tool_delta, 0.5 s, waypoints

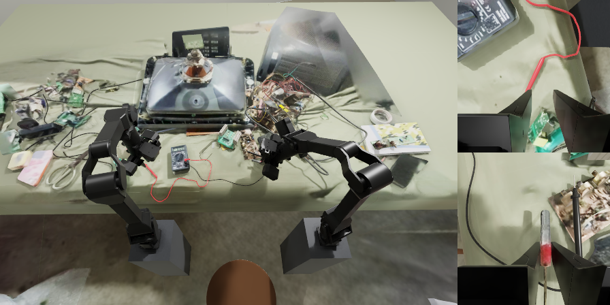R 138 836 490, -52 84 15, 28 1 96, 9. L -318 784 457, 5 100 -6, -37 -4 -93, 22. Camera 874, 0 84 54, 100 0 0

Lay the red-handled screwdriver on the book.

R537500444500500500491 L500500500500500500501
